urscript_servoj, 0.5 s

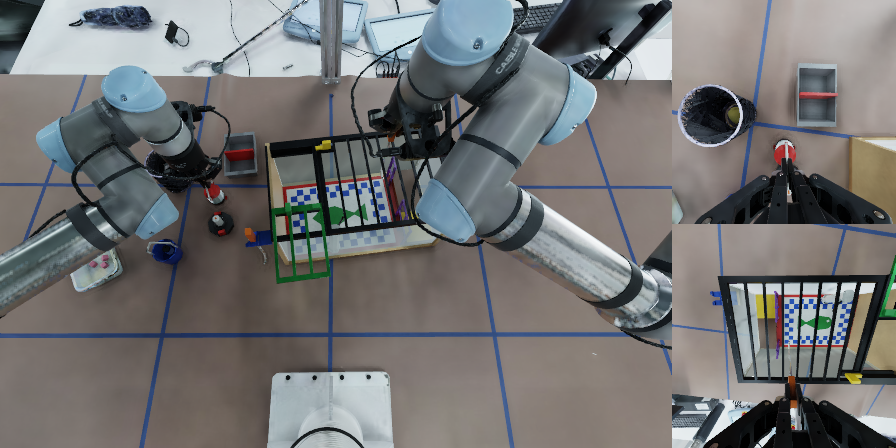R joints 45 -45 104 -103 106 231, 576 -135 283, 31 4 -95, -12 99 0, 12. L joints -49 -120 -90 -95 -122 -59, 560 301 101, 0 0 -100, 12 -99 0, 5. Camera 186 -8 796, 35 -2 -94, -1 -100 1
servoj([0.7899, -0.7846, 1.8235, -1.7908, 1.8467, 4.0344]) # right
rq_move(220) # right
servoj([-0.8636, -2.0922, -1.5737, -1.6509, -2.1345, -1.0321]) # left
rq_move(241) # left

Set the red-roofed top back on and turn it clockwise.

rq_move(255) # right
servoj([-0.8545, -2.0448, -1.8091, -1.4684, -2.1290, -0.7646]) # left
rq_move(255) # left
